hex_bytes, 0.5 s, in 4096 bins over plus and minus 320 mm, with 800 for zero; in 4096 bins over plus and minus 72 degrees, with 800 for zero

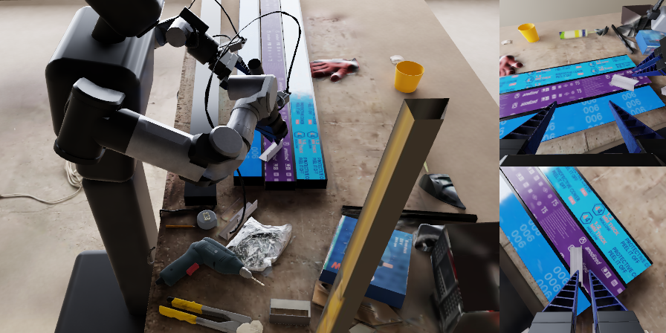R 78 935 1087, 26 89 38, 82 0 -58, 21. L -3 869 1296, 79 58 -19, -23 -1 -97, 103. Camera 1044, 0 69 72, 100 0 0

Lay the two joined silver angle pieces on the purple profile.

5128A76E87F1806803C87800800800800800800000
